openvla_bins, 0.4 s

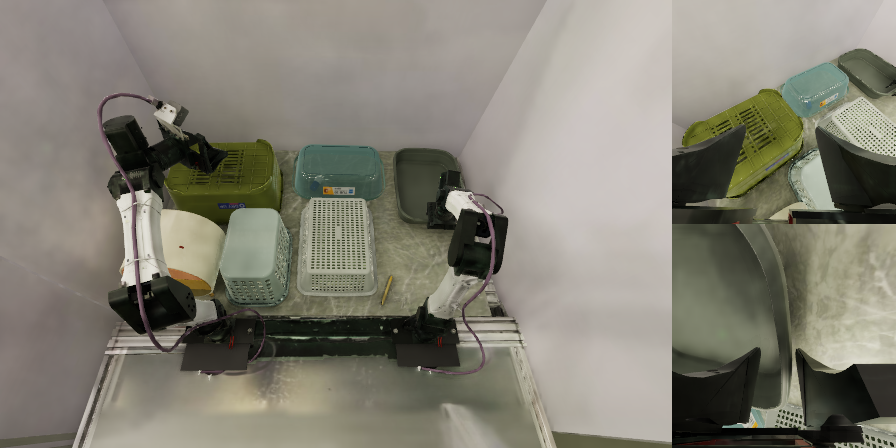R 344 -12 1086, 25 27 93, -7 96 -26, 43. L -328 -205 778, 53 -60 60, 84 47 -26, 90. Camera 949, 3 -52 -85

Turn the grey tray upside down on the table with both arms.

128 128 128 128 128 128 120 128 128 128 128 128 128 255
